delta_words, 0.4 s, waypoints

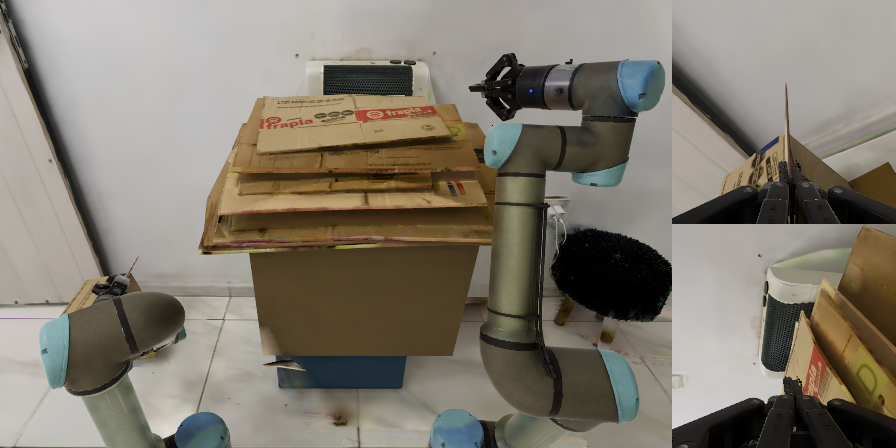R 296 266 895, -55 26 80, 14 97 -21, 1. L -675 934 1000, -28 41 87, 83 55 1, 4. Camera 1213, 0 56 83, 100 -1 0

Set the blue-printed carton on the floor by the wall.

R right 0 close 1 L right 23 down 25 near 1 tipnear 1 close 3
